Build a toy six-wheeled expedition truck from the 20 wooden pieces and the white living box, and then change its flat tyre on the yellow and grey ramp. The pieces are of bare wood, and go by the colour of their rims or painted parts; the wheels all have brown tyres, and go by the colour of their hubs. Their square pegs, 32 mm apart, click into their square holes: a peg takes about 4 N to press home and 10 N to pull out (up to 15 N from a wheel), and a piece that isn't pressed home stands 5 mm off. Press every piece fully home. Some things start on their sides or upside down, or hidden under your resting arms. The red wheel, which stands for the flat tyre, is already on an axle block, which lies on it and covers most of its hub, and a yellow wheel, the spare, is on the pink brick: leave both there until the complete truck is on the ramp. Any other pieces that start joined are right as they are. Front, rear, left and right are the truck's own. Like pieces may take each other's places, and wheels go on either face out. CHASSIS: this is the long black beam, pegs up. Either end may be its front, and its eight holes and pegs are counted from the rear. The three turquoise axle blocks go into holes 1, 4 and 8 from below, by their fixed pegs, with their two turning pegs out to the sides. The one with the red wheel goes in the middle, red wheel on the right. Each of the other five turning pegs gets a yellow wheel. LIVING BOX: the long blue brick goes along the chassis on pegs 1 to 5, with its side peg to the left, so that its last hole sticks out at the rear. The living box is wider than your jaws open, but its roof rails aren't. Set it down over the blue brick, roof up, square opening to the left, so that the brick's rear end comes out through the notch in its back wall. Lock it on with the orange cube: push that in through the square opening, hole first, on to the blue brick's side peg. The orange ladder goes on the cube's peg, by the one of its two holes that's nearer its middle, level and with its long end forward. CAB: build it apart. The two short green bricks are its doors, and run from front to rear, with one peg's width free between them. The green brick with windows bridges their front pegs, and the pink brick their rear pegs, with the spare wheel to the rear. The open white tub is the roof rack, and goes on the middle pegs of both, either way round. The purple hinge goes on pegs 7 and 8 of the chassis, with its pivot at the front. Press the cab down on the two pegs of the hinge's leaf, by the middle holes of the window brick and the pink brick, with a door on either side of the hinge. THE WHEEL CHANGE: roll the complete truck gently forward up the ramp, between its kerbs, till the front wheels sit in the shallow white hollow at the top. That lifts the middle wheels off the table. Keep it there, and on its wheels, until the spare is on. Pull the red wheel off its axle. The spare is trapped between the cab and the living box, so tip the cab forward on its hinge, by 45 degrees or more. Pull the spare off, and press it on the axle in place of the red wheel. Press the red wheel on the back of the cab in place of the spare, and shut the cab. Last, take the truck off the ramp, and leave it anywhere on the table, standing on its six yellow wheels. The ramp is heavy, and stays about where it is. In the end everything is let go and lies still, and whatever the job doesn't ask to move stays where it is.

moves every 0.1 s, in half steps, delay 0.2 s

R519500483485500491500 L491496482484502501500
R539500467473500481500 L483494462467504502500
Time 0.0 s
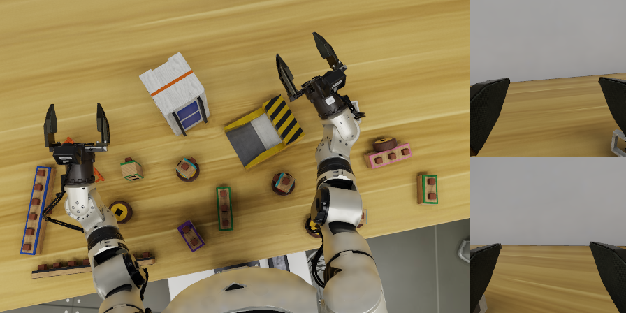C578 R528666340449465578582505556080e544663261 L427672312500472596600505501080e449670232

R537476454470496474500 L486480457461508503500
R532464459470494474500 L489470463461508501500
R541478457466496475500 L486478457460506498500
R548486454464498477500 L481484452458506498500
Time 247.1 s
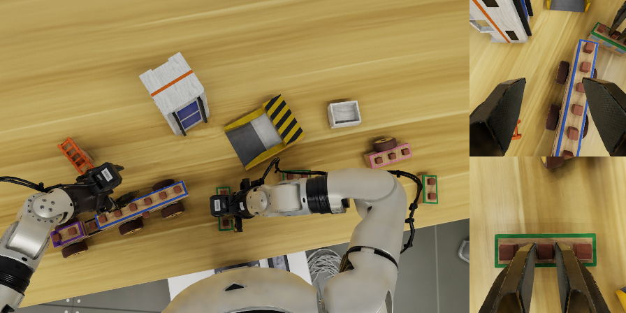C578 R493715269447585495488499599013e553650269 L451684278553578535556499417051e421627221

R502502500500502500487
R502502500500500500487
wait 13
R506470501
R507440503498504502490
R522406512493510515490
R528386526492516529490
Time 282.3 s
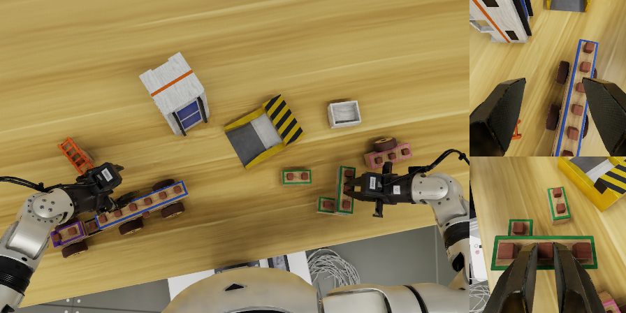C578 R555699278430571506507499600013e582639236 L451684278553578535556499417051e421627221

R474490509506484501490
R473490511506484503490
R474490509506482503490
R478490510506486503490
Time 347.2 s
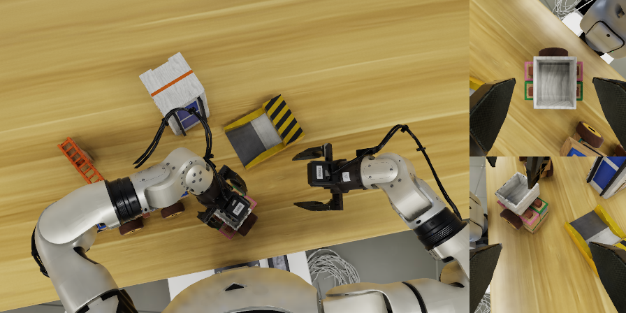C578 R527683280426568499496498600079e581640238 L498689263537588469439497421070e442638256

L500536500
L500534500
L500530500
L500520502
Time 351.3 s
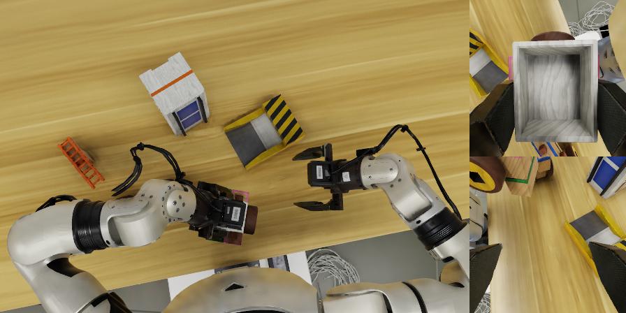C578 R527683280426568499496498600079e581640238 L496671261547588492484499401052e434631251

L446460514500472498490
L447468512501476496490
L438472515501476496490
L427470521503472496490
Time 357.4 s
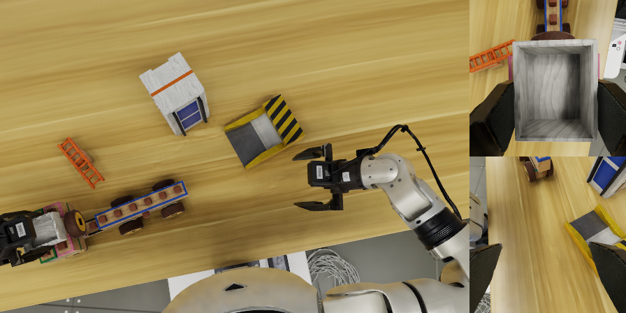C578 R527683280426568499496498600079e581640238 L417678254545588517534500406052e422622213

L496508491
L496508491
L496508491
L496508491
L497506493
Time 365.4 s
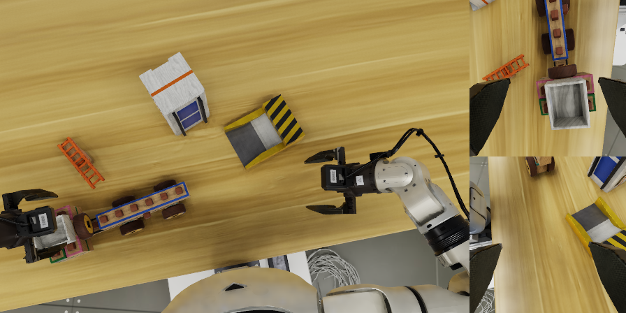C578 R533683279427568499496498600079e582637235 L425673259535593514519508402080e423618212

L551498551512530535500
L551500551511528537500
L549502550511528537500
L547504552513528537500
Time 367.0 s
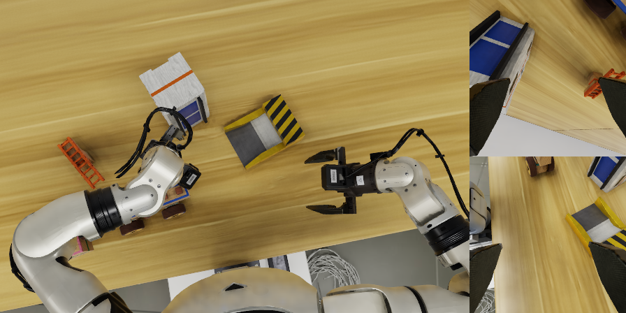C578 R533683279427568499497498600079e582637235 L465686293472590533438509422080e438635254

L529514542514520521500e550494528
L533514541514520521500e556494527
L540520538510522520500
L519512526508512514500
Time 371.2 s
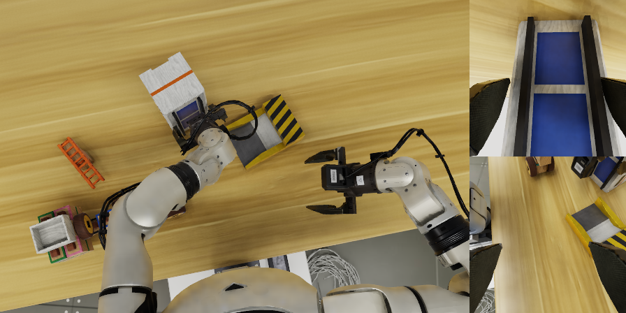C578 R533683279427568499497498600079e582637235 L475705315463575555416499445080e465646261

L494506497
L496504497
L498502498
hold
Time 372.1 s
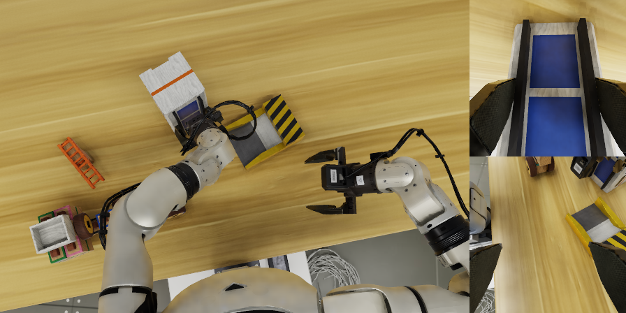C578 R533683279427568499497498600079e582637235 L475706314462575554417498445065e465646261

L502500500500500500460
L502500500500500500460
hold
hold
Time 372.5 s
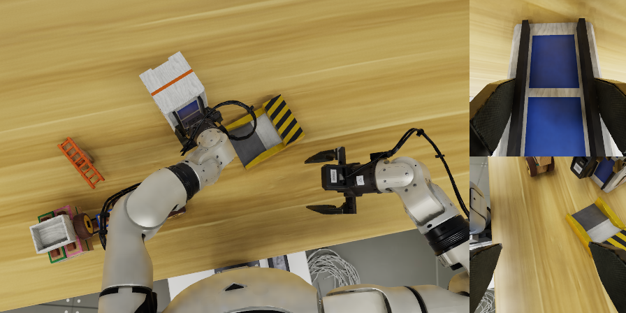C578 R533683279427568499497498600079e582637235 L475706314462575554417498445064e465645261

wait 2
L502470498
L504442499500498498490
L517420495498494489490
L531416490496488481490
L540418483493484472490
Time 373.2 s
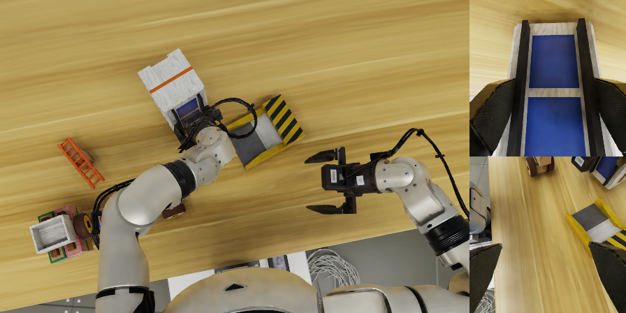C578 R533683279427568499497498600079e582637235 L475700314462576554417498444064e463642262

L542420482492480466490
L543418478491478464490
L543416478491478462490
L542414473491478462490
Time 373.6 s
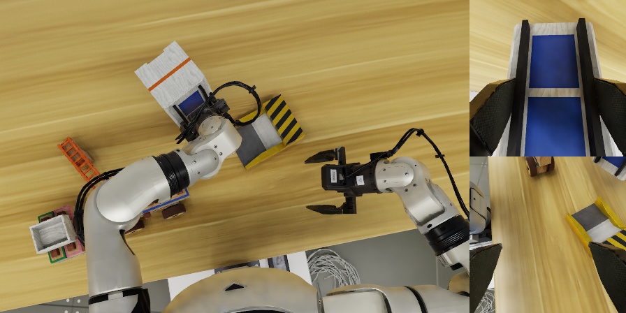C578 R533683279427568499497498600079e582637235 L481685311470584545425508435064e459633264

L540416471491478462490
L536422470491476462490
L530428471491476460490
L524438472491476460490e481460492
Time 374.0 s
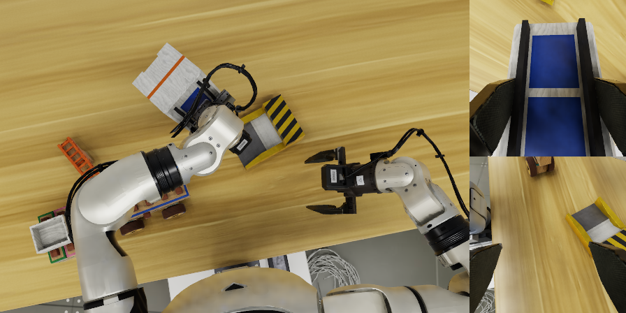C578 R533683279427568499497498600079e582637235 L488672305483592535438518424064e456627264

L519442473491478460490e478460490
L516450468489478461490
L515456462487478461490
L511456463491478460490
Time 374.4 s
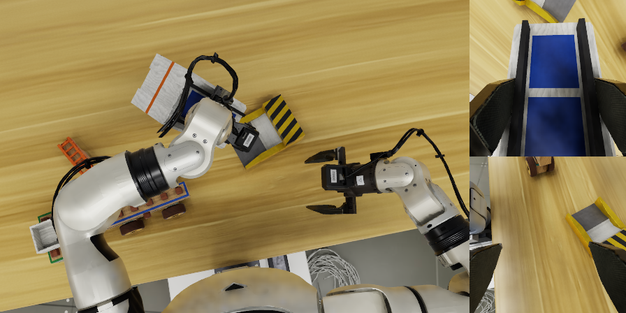C578 R533683279427568499497498600079e582637235 L490664301498596529452524415064e453622262

L503460462491478460490
L499466465491478460490e456494477
L498468469493478460490e456496475
L492478466491478462490
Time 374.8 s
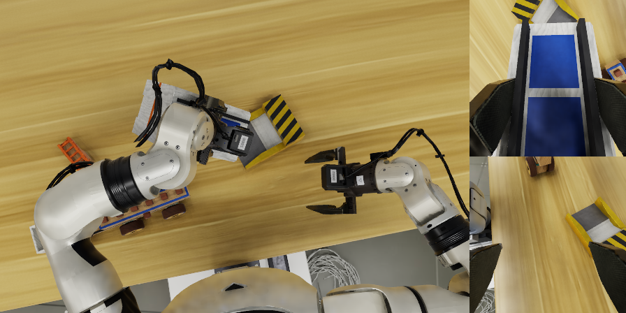C578 R533683279427568499497498600079e582637235 L491658294516596522471526408064e447622260

L489480463491480462490
L479482463493480462490
L474482464495480460490
L470486464497480461490
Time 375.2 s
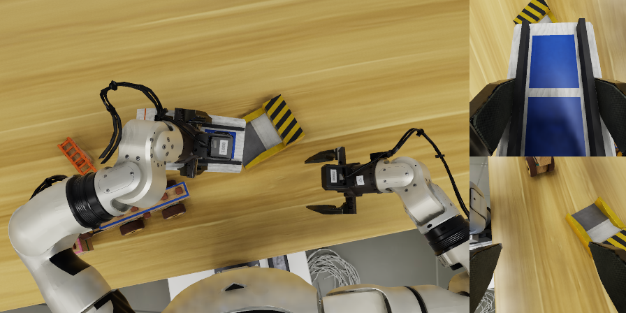C578 R533683279427568499497498600079e582637235 L487657287536592518494521402064e437626253

L468486467497480463490
L463488470497480463490
L459490472499480463490
L451494470499480463490
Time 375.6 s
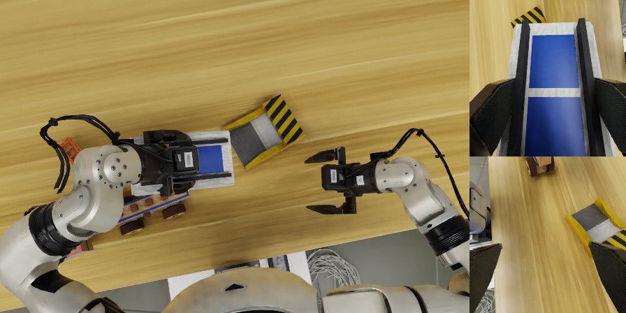C578 R533683279427568499497498600079e582637235 L481658281551584517511514402064e429633244

L444494471501480464490
L464486485506488477490
L461486489508492481490
L454494485505492483490
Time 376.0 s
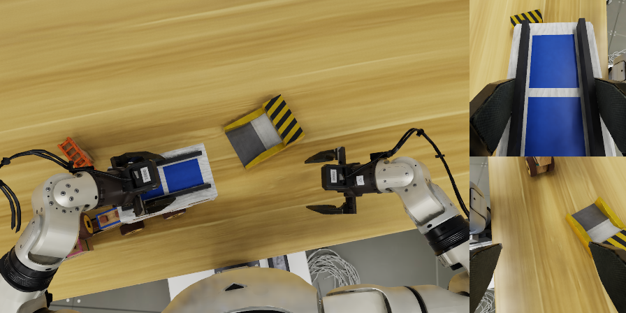C578 R533683279427568499497498600079e582637235 L472661275565573520527503404064e423640228

L453502481501492484490
L461492490508496491490
L465494491509500496490
L465500489506500499490
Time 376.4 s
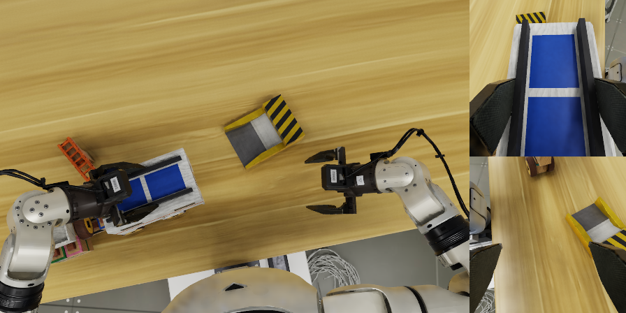C578 R533683279427568499497498600079e582637235 L463662272571565525534499406064e422643217

L469498492506502501490
L477498494506502503490e497484483
L479498494e497482483
L485498493
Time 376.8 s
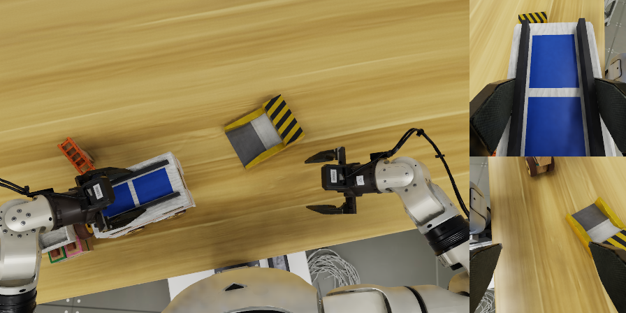C578 R533683279427568499497498600079e582637235 L458663270572564526534500406064e422643213

L487496495504500499490
L485498493
L487498493
L491496496
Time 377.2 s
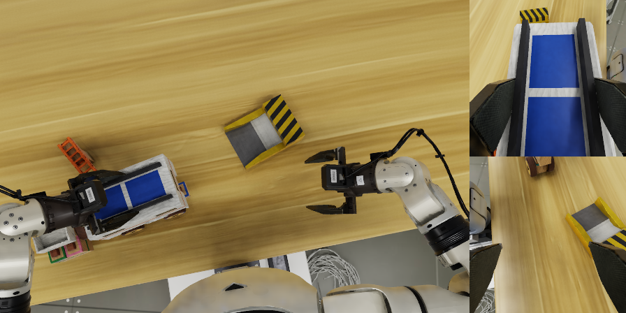C578 R533683279427568499497498600079e582637235 L456664269572564527535500406064e422642211

L494494499e496486497
L498494500e496486497
L500496498
L503496496
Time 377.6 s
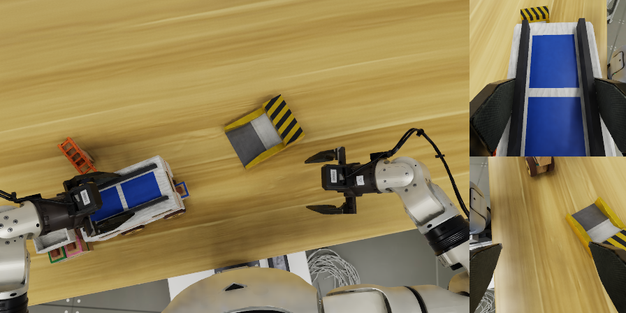C578 R533683279427568499497498600079e582637235 L454664269571565527535501406064e422641210

L500496498
L500494498
L502496500
hold
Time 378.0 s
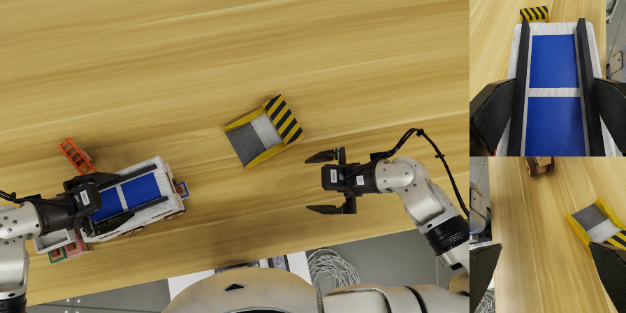C578 R533683279427568499497498600079e582637235 L454664268572564527534501406064e422640210

hold
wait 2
L489510494498500502490
L478522488496500501490
L474532487495500503490
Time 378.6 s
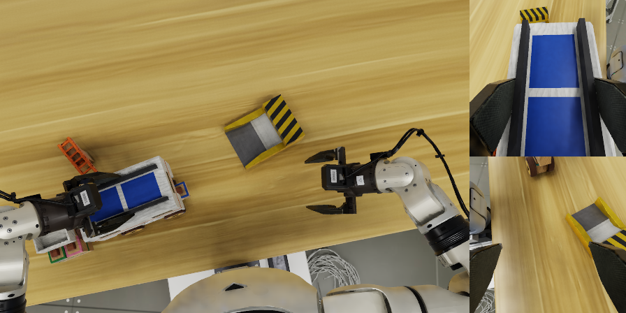C578 R533683279427568499497498600079e582637235 L454664268572564527534501406064e422641210

L479532492
L489530494e501498496
L495530495e499496496
L498526498
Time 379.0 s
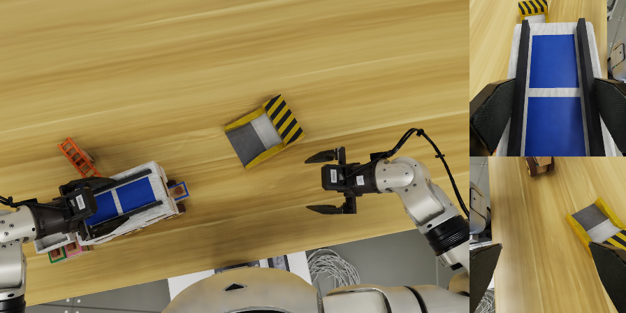C578 R533683279427568499497498600079e582637235 L451668267571565526534500406064e423641209

L500522500
L498522500
L498522500
L498516500
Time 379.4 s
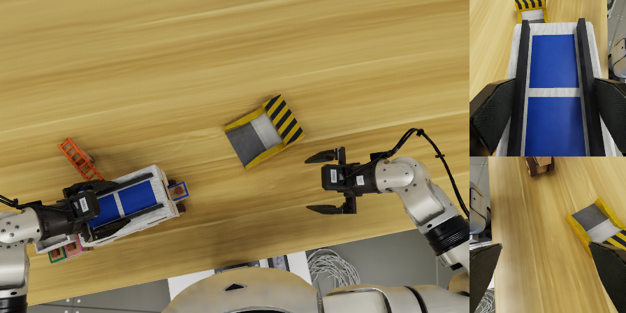C578 R533683279427568499497498600079e582637235 L451673266571565525534500406064e423642208

L498514500
L498516500e500496502
L498514500e498496502
L500514500
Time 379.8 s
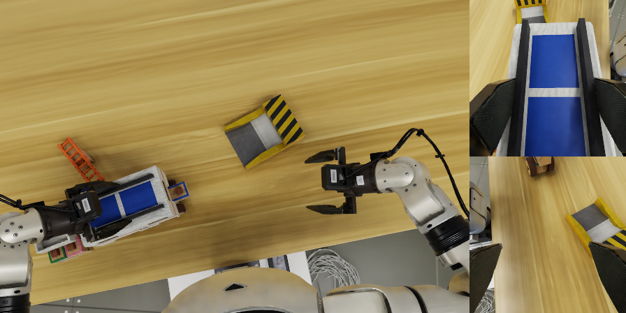C578 R533683279427568499497498600079e582637235 L451675266571566525534500406064e423643208

L502514500
L500514500
L498510500
L498506500
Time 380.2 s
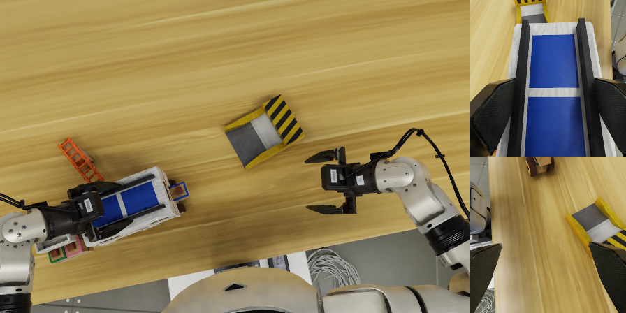C578 R533683279427568499497498600079e582637235 L451677266571565525534500406064e423643208

hold
hold
L500510500
L500518500
L500514500
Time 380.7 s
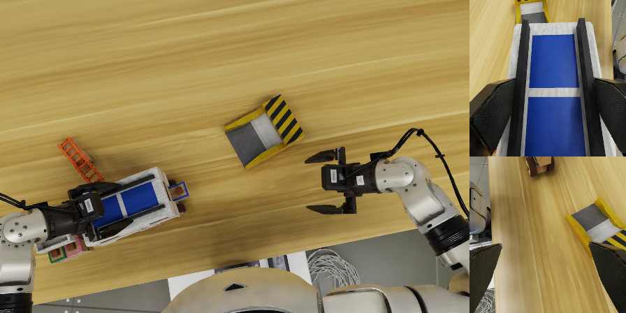C578 R533683279427568499497498600079e582637235 L451678266571566525534500406064e423643209

L500514500498500502490
L500516500
L500516500
L500518498
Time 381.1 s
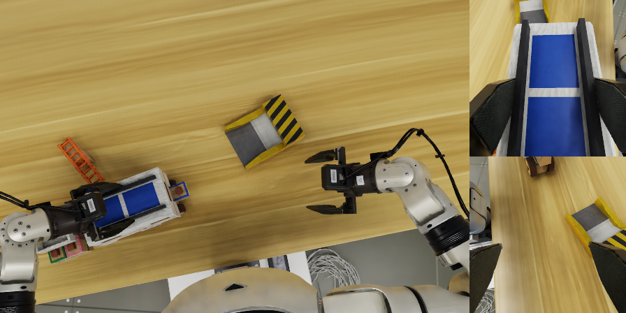C578 R533683279427568499497498600079e582637235 L451681266571566525534499406064e423645209

L500516500
L502516500
L500510500
L500506498
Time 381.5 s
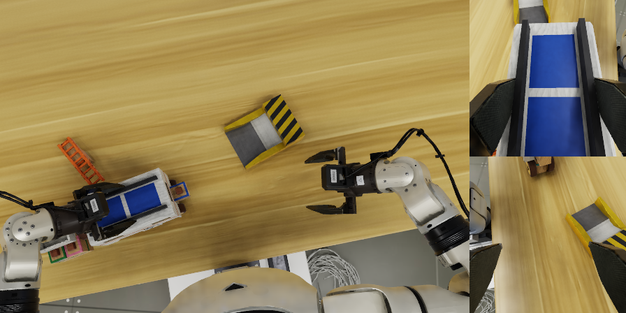C578 R533683279427568499497498600079e582637235 L451683267571566525534499406064e424646209

L498506498
L498506498
L498506498
L498506498
L498506498
L498506498
L498504498
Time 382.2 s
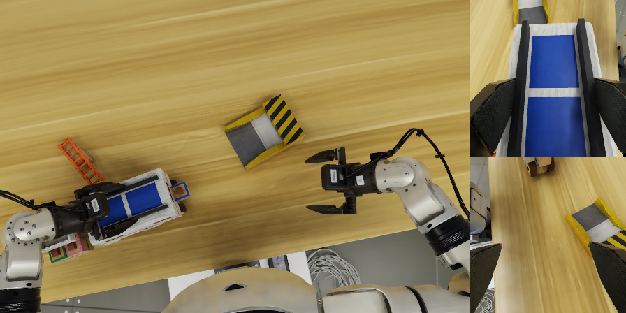C578 R533683279427568499497498600079e582637235 L451683267571566525533499406064e424646210

L498504498
L498504498
L498504498
L498504498
L498504498498498502517
L498504498498498500517
L498504498498498500514
L501502496
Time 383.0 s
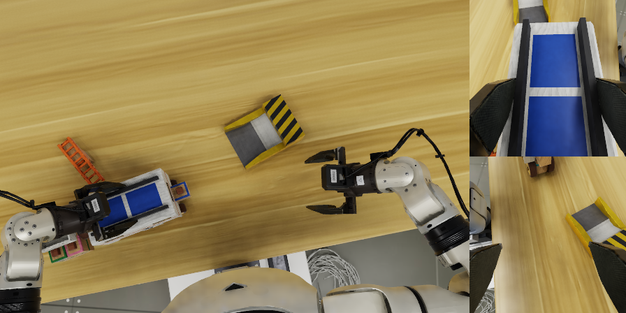C578 R533683279427568499497498600079e582637235 L451684267571566526534500406078e424646209

hold
hold
hold
hold
hold
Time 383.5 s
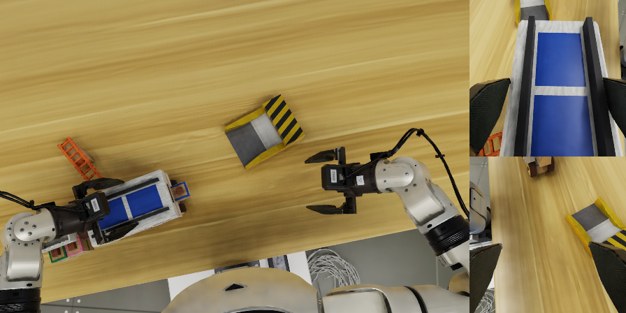C578 R533683279427568499497498600079e582637235 L451684267571566526535500406080e424647209

hold
hold
L503478494
L503454493
L498440502498488500500
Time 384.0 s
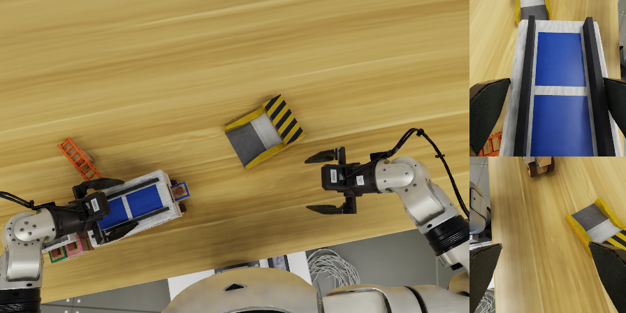C578 R533683279427568499497498600079e582637235 L451684267570566526535499406080e424646209

L490436519502476498500
L479450533502462500500
L474462538502458500500
R474484497500498500500 L477472536502460500500
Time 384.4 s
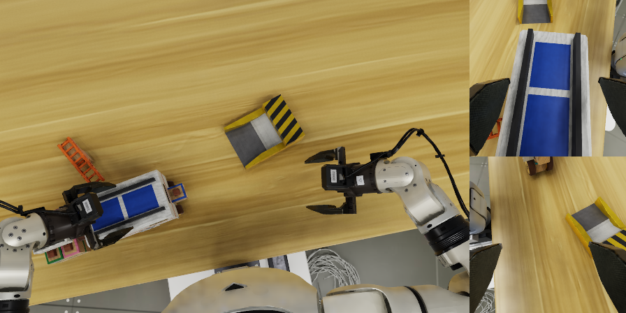C578 R533683279427568499497498600079e582637235 L449677265567569528544494410080e423640207

R448470494500494502500 L477478532502466500500
R434462491500492502500 L480482529502470500500
R431466487496492501500 L478484528502470502500
R430470482496492501500 L478484528502470502500
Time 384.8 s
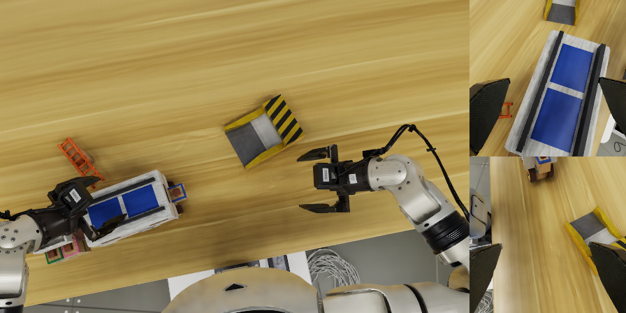C578 R526678279426567498493496600079e582637239 L444675270557570542565491425080e422637206

R432474481494492501500 L481486527502472502500
R430482481494492501500 L481488527500472502500
R428484482494492501500 L478488528500470502500
R432488481494492499500 L479492526500470502500
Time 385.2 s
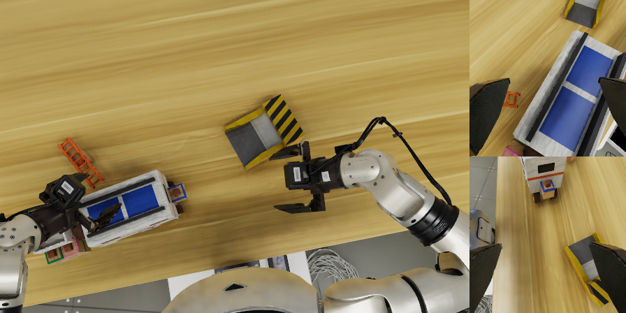C578 R513671278425566494487494599079e579638247 L441675274548573549578490438080e422637206

R432492481494492499500 L479496523500470502500
R430496484494492499500 L481498523500470500500
R431496487494492497500 L481498523500472500500
R431502489496492497500 L479498523498472502500
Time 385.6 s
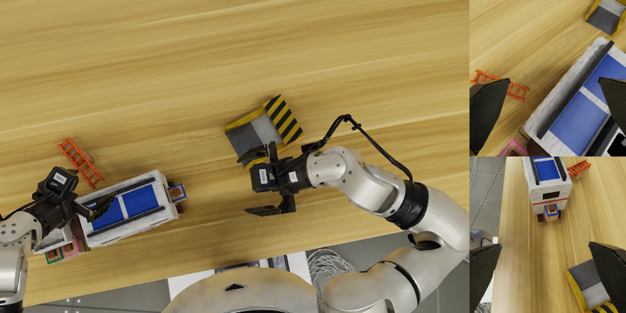C578 R500667276424564490482494598079e572642257 L437675277539575554587490452080e422638208

R429504490496492497500 L477502524498468502500
R429506490498492498500 L477504522498470502500
R428508492500492498500 L478506520498470502500
R426512494500492498500 L475504522497470504500
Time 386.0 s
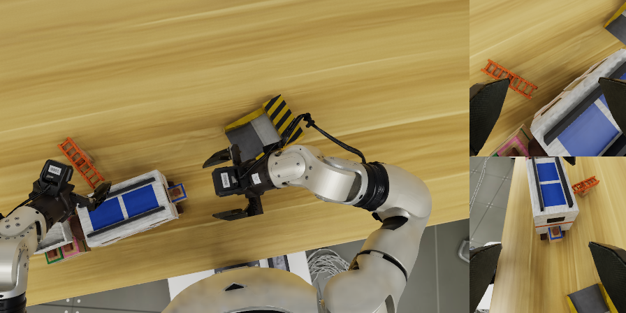C578 R485666273424563483475495597079e558645268 L434677281527577558595489471080e422642212

R427514496502492498500 L477504522498470502500
R427518498502492498500 L478508520498470502500
R423520497504492501500 L476510520498468502500
R425518498506492501500 L477508522498470502500
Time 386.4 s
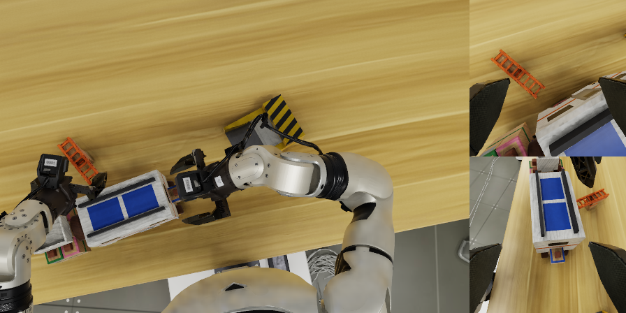C578 R472668271425563478469497595079e545647273 L430679284515579559599489489080e423646216

R425522500506492501500 L475506524500470502500
R423526499506490501500 L475508524499470504500e504508523
R425528498506490501500 L475510522499470504500e504504521
R453518499506494501500 L474514528498466502500
